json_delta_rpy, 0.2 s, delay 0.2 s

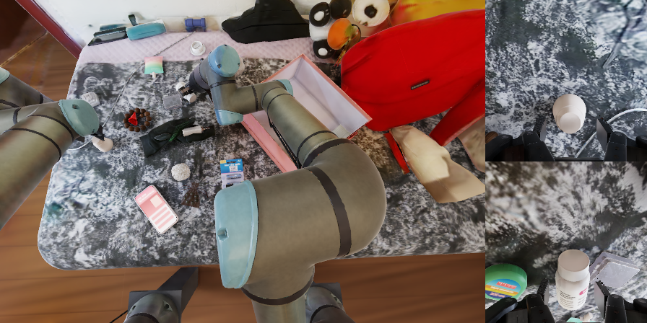R 774 164 49, 30 51 -80, -65 73 22, 54. L 573 483 73, -1 0 -100, -11 99 0, 61. Camera 304 -16 713, 26 -2 -97, -3 -100 2

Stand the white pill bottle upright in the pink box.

{"right": {"position": {"x": 1.6, "y": 3.5, "z": -6.9}, "grip": 0.62}}
